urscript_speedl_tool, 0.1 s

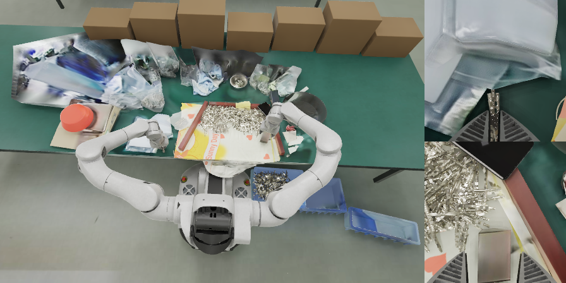R 341 1252 718, 7 98 19, 94 0 -34, 63. L -310 1299 648, -5 98 19, 96 0 27, 10. Camera 1317, 0 88 47, 100 0 0

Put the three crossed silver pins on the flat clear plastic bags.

speedl(in_tool([0.000, 0.000, 0.000, 0.00, 0.00, 0.00]), a=5) # right
rq_move(120) # right
speedl(in_tool([0.000, 0.000, 0.000, 0.00, 0.00, 0.00]), a=5) # left
rq_move(204) # left
